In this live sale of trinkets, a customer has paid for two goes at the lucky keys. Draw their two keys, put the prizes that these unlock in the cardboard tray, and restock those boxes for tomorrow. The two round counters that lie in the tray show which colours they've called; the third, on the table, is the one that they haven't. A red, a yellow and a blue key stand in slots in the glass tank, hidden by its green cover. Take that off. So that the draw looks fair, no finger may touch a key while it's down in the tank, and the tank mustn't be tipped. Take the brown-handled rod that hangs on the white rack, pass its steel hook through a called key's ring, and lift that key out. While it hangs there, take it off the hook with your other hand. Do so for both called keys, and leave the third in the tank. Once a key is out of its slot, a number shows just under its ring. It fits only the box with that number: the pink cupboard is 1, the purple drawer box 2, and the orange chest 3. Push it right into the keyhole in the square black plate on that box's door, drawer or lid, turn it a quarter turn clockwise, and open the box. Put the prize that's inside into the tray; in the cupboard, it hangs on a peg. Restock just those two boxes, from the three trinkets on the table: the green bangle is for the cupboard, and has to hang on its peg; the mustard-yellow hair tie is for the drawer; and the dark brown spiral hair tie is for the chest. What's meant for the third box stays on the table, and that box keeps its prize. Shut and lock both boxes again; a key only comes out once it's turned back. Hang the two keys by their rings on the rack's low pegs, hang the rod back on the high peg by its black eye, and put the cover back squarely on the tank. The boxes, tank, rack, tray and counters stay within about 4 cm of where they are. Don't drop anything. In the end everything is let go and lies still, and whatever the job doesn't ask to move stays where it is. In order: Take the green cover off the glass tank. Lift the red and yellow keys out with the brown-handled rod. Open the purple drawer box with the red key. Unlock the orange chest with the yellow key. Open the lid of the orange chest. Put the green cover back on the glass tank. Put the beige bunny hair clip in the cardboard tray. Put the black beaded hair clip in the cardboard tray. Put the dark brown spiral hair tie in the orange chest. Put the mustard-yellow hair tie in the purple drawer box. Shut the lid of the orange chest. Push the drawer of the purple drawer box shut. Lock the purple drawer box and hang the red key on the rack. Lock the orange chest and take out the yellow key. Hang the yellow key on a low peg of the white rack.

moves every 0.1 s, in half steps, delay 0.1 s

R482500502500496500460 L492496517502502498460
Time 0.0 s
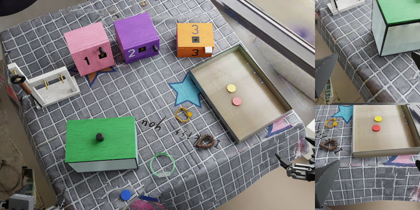C567 R589707312463560571590505543099e616657168 L431709286511559580599499487099e451661142

R466498502500492500460 L485492536507504495460
R425496505502482500460 L469484575513508492460
R397496505502474502479e557500541 L455478601516510488470e398548574
R376494505501468504491e571504559 L446476612513506492482e388540589
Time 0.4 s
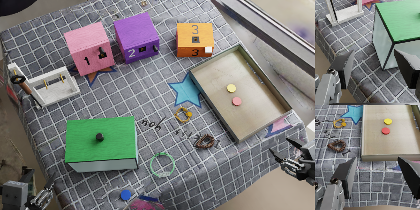C567 R579707312457560567586504551054e619659172 L428706297518553583598495482052e442667150

R374494505502468502500 L442482614511504495491
R374494505502468500500 L445480616508502499500
R372492504504468502500 L443478616504496502500
R372492506504468502500e552534613 L448476614503492506500e417500597
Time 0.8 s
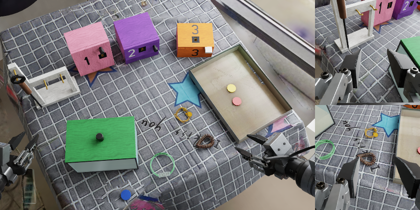C567 R554706313442559557572504569049e631663187 L417701321522546586598494479039e422674169

R374496505502470502500e548534629 L450476613503490508500e422488595
R377498503502468502500 L462486582501492508500
R375498503502468502500 L475490553501494506500
R376498505502468500500 L489498525e473480519
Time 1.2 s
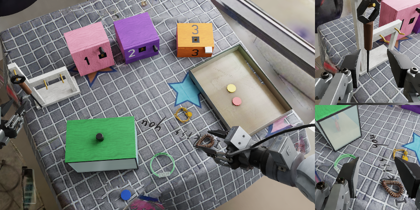C567 R529705315430557544556504583049e638671212 L409697340514545588599499485039e409674186

R374496505502468500500e493530656 L495498507e471468503
R376496507502470502500e499504673 L498504500
R382502506502468500500 L500506498
R381504503502468498500 Le480474498
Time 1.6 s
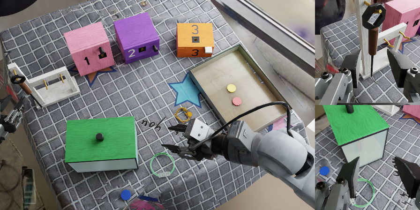C567 R503704316421555528536503593049e635678243 L408696342513545588599500486039e406671188

R378502507502470500500e438504643 Le476466497
R384502508502470500500 L500504498
R388502506502470500500
R420502508502480498500
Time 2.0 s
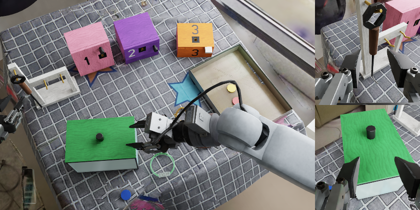C567 R476703316416554508511502599049e622679270 L407696342513545588599500486039e403667187

R449504508502488498500 Le474462499
R477506503e488484535 Le476464499
R492502503e503484521
R502504502
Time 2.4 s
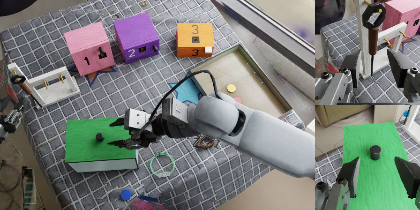C567 R469703317416554504506501600049e615679279 L407697342513545588599500486039e401664187

hold
hold
hold
hold
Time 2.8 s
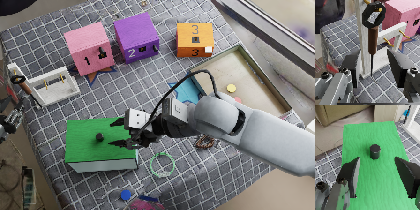C567 R469703317416555504506501600049e615678280 L408697342513545588599500486039e401664187

hold
hold
hold
R492508501498498500489 L500506514500498500493
R482516500498494500489 L503512527500498500493
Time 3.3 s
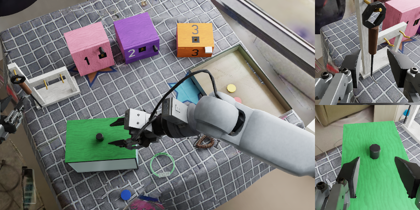C567 R469704317416555504506501600048e614678280 L408697343513545588599500486038e401664188

R468524498500490500493 L505518541500500500495
R462532499500488500500e473486537 L504524549e486504549
R468530500498490500500e477482537 L501522542e486500545
R477526503500494498500 L498516534
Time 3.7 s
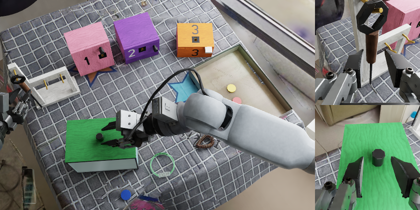C567 R463708317416554498499502600039e610677285 L410701351513545588599500486032e399665195

R486514498 L498508520
R494504497 L499502508
R498500500500498500469 L498500502500498500475
R498498500500498500469 L498500502500498500475
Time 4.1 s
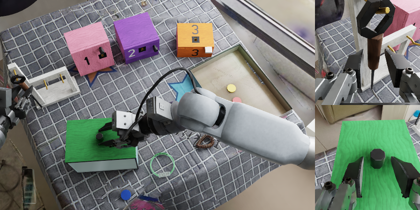C567 R461711317416555496497502600034e608676287 L409703354512546588599500486027e399666198

R498500500500500500479 L502498502500500500485
R498500498500500500491 L502498502500500500491
R498500498500500500491 L502498502500500500491
R500500498500500500491 L500500500500500500491
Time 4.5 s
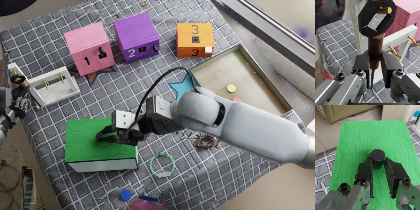C567 R461710317416555496497502600018e608676287 L409703354512546588599500487017e399666198

R500486498 L502492496
R500472498 L503484492
R500460502e507476521 L509480479
R499456506e509470525 L512482469e486462470
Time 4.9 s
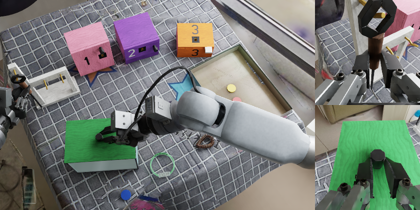C567 R461708316417555496496503600018e608675288 L410701353512546588599500487017e398665197

R501476504 L517468464e482452466
R500492500 L515450464
L516450472
Re510476517 L513460479
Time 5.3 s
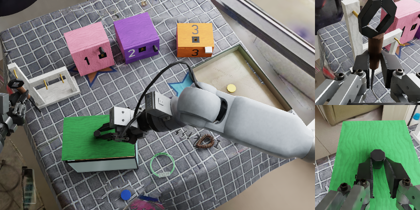C567 R461704316416555496496502600018e609672291 L413693345512546588599500487017e396658191

Re510476517 L505478489e489472491
R503500504 L500490498e488476499
hold
hold
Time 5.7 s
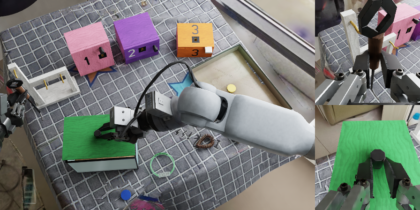C567 R461704317417555496496501600018e610670293 L414690344512546588599500487017e395654189

hold
hold
hold
hold
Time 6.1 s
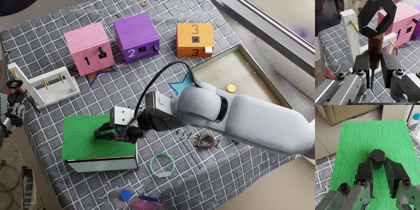C567 R461704317416555496496502600018e610669293 L414690344512546588599500487017e395654189

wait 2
R500496520500504500490
R501494538500506500490
R504488583500514500490
R504482613500520500490e489476527
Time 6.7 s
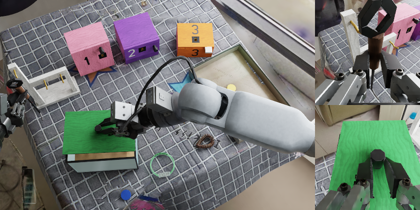C567 R461703322416555499500502600018e610668294 L414690344512546588599500487017e395654189

R506482630500522500490e486472531
R507490626500522500490
R505512607498520500490
R505526593500518500490
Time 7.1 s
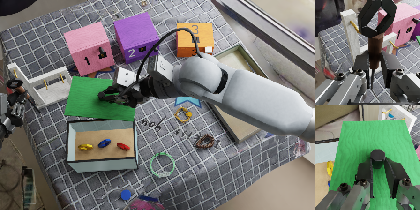C567 R462701346417555511514502599018e606665298 L414690344512546588599500487017e395654189

R504556569500514500490
R504578551500512500490e484510500
R505614523496508498490e483522490
R503634504496506498490
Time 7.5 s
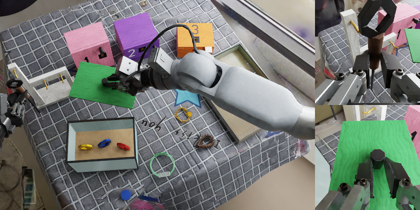C567 R462712360418554519524502597018e602667299 L414690344512546588599500487017e395654189

R502626496
R505612495
R502580500500502498490
R502564498
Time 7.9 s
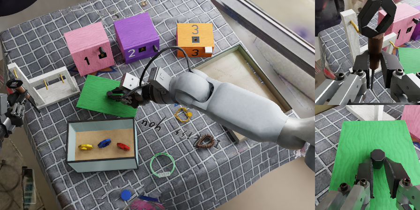C567 R463734360418554521526502597018e598673295 L414690344512546588599500487017e395654189

R500544496
R500538496
R499524496e489514489
R499512496e493510491
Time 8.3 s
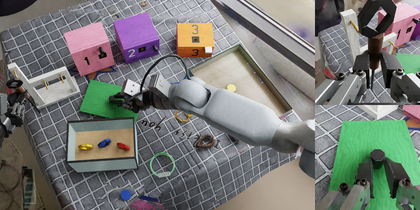C567 R463743360419555521526502597018e595675294 L414690344512546588599500487017e395654189

R498502500498502502528
R500500500498500500528
R498502498498500500522
R500504498500500500507
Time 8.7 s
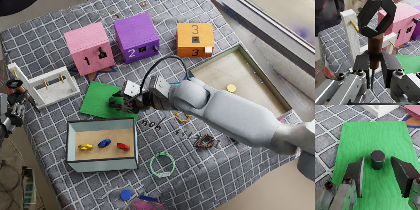C567 R463743360419554521526503596041e595676293 L414690344512546588599500487017e395654189

hold
hold
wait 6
R508484499 L517490496504504499490
R515468496 L531482492506510497490
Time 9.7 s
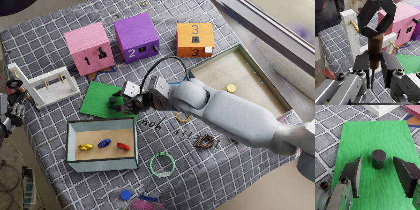C567 R463743359419555521526502596045e596676293 L414690344512545588599500486017e395654188

R539442493496510501515 L566460486515518494490
R560422489491520505515 L589442481523524493490
R579418484487532508511 L608438475523528493490
R586420476484540512500 L606438475521528493490
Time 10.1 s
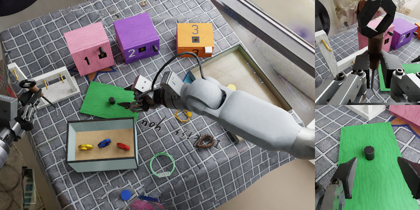C567 R474732360422555528538507592058e607675288 L429681341527534590596499472017e397655185

R585424464484540514500 L610444473515530496490
R584424460484542512500 L612454474508530499490
R575422447482542512500 L618464474500532504490
R569420434484540512500 L622474473491534509490
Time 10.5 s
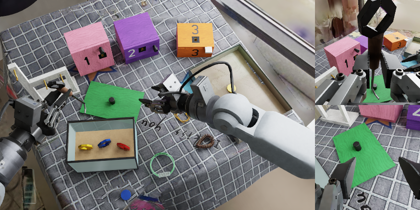C567 R494719355430554546565522573060e623678271 L451671335546526585588499452017e396653185

R563424427484540512500e549492430 L623484471482534514490
R558426425484540512500e543486443 L625492469478534517490
R538442440491526509500 L595512478484526516490
R520460456493514507500 L566526484489518511490
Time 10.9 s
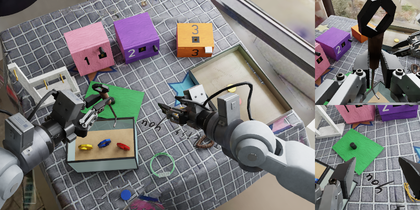C567 R508706343443556560582534547060e632677258 L475670329561542568575499434017e388645199

R510482481498508504500 L537552491494510503490e501518528
R499490492e514480516 L516562498e499502508
R499498496e515476524 L500566500
L500552500
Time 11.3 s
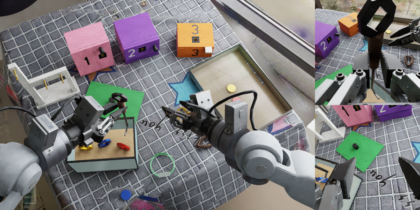C567 R511702339445556562583537541060e634676255 L482681328563546562570500429017e388648204

R497498496 L500526500
R496498498 L500510498
hold
hold
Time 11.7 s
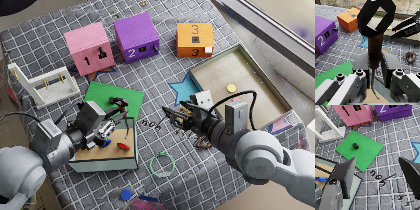C567 R511702339444556562583536542060e635675256 L482686328563546562570499429017e389650204

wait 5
L500514502
L498530502498502500490
L497544496
L494546497
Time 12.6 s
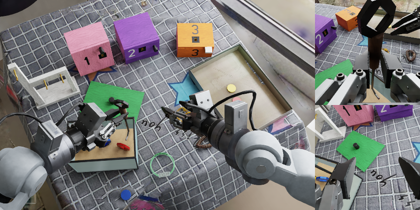C567 R510702339444556562583537542060e635675257 L482689328564546562570499428017e389650204

L494532483
L489514472
L488500470
L489496472
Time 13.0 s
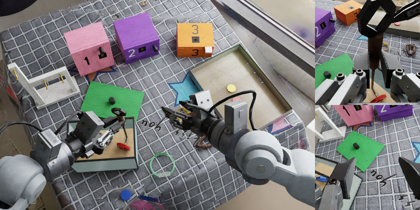C567 R510702339444556562583537542060e635675257 L480694324564547561570498428017e389647201

L496488481
L499478492
L502468498
L500464500
